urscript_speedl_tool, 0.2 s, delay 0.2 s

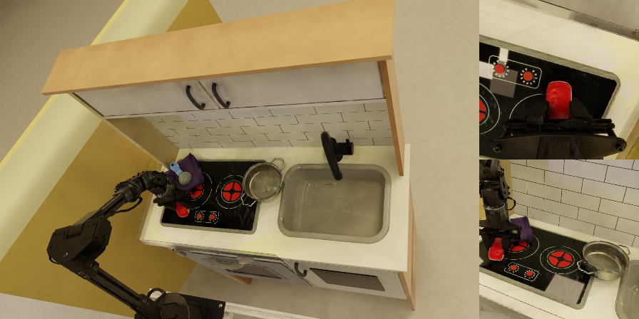R -514 817 384, 0 100 0, -100 0 -6, 26. Camera 847, -35 81 48, 92 40 0

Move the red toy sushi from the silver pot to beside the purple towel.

speedl(in_tool([-0.002, 0.002, -0.005, 0.00, 0.00, 0.00]), a=5)
rq_move(185)
